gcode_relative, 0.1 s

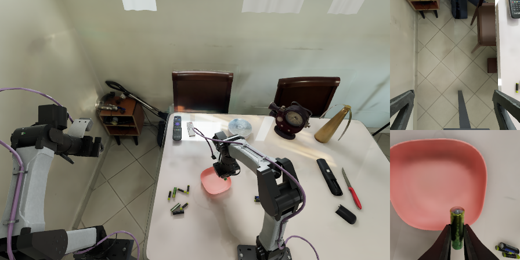R 302 -171 76, -2 -1 -100, 41 -91 0, 13. L 277 356 305, 48 1 -88, -1 -100 -2, 90. Camera -109 -49 885, 64 2 -76, 4 -100 0

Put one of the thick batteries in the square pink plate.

T1 G91 G1 X0.5 Y0.0 Z-2.6 A0.0 B0.0 C0.0 S7.9
